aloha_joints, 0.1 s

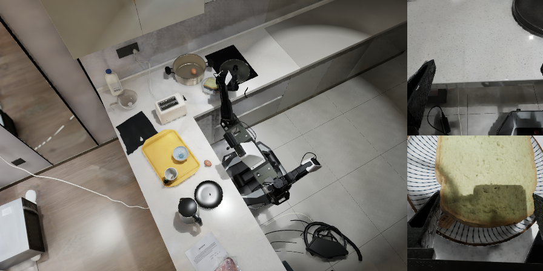R joints -132 124 -21 -38 66 -49, -87 -632 48, 37 -74 -56, -84 -53 14, 83. L joints 2 7 -9 2 -1 1, 159 332 139, 91 0 -41, -1 -100 -2, 100. Camera 670 590 1865, -21 -42 -88, -89 45 0
[0.041, 0.118, -0.158, 0.028, -0.025, 0.021, 0.99, -2.297, 2.169, -0.370, -0.661, 1.159, -0.861, 0.82]

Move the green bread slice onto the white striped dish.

[0.041, 0.118, -0.158, 0.028, -0.025, 0.021, 1.00, -2.285, 2.219, -0.337, -0.746, 1.158, -0.845, 0.74]
